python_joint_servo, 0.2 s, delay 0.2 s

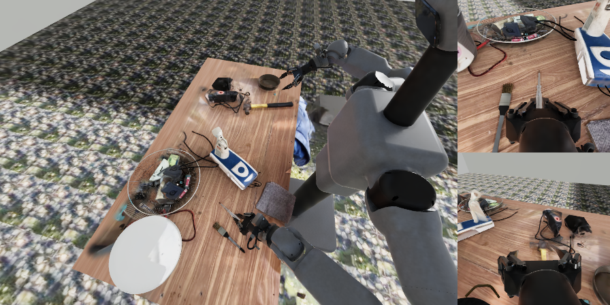R joints -132 53 110 121 49 -33 -52, 293 -462 208, 76 28 -59, 35 -94 1, 88. L joints 161 -4 -92 -128 -76 15 -14, 386 268 15, 61 -29 -73, -43 -90 0, 13. Camera 369 441 824, 13 -52 -84, -97 -25 0
right.servo_j([-2.312, 0.924, 1.914, 2.119, 0.859, -0.571, -0.907])
right.gripper.move(0.088)
left.servo_j([2.817, -0.072, -1.599, -2.238, -1.326, 0.257, -0.240])
left.gripper.move(0.013)

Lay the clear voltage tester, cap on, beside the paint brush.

left.servo_j([2.798, -0.094, -1.617, -2.262, -1.338, 0.296, -0.235])
left.gripper.move(0.056)
